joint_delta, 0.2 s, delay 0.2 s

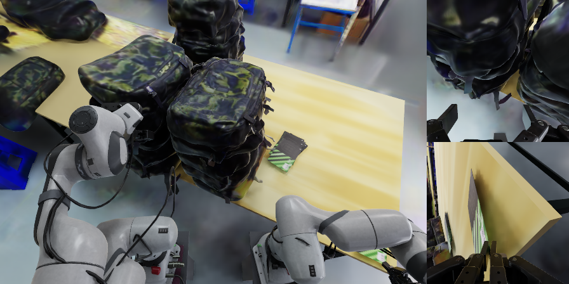R joints -86 77 -38 -78 76 80 -73, -47 -783 45, 81 22 -55, -54 -10 -84, 7. L joints 4 -63 6 -162 1 125 7, 345 298 520, 44 -3 -90, 0 -100 3, 88. Camera -126 1 1250, 53 1 -85, 1 -100 -1

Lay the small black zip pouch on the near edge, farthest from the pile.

R495507511517515531501494
